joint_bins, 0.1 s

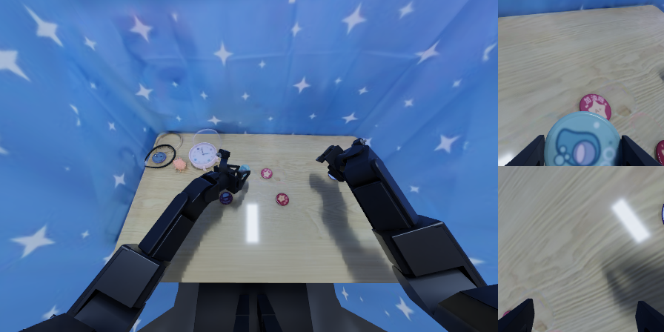R joints -8 25 18 -104 -53 -62 59, 514 -262 105, 43 14 -89, -59 -70 -40, 64. L joints -1 -17 -25 96 33 -11 -30, 491 44 106, 61 -65 -44, -57 -75 32, 48. Torso joints 32. Base. Camera 218 27 613, 50 -1 -87, -1 -100 1

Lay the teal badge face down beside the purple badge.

129 124 122 124 121 129 133 166 128 128 129 124 135 117 138 11 128 128 128 128
